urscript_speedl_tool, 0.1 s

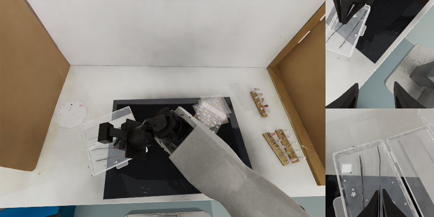R -108 471 116, -70 71 -6, -8 0 100, 5. L -172 371 -66, 49 77 42, 67 -1 -75, 43. Camera 508, 6 88 47, 100 -6 0

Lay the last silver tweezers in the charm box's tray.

speedl(in_tool([-0.020, 0.004, 0.019, 0.00, 0.01, -0.03]), a=5) # right
rq_move(255) # right
speedl(in_tool([-0.001, -0.002, -0.002, 0.00, 0.00, 0.00]), a=5) # left
rq_move(129) # left
